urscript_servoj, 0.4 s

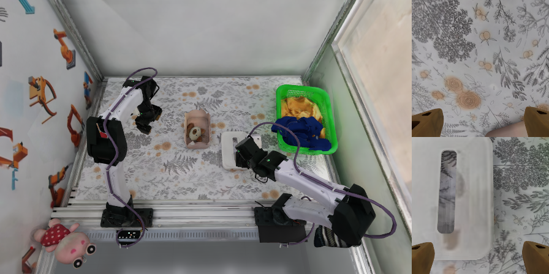R joints 43 60 36 -39 23 37, 221 -191 98, 56 -1 -83, 0 -100 1, 71. L joints -11 115 98 -72 0 -76, 381 229 100, 0 -1 -100, 91 -41 0, 66. Camera -164 -1 952, 49 -1 -87, -1 -100 1
servoj([0.7429, 1.0556, 0.6283, -0.6797, 0.3988, 0.6378]) # right
rq_move(62) # right
servoj([-0.1985, 2.0083, 1.7168, -1.2651, -0.0083, -1.3303]) # left
rq_move(74) # left

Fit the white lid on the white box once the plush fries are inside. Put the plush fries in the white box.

servoj([0.6640, 1.1286, 0.6336, -0.5824, 0.3615, 0.5635]) # right
rq_move(63) # right
servoj([-0.0356, 1.9409, 1.6905, -1.2585, 0.0016, -1.0955]) # left
rq_move(76) # left
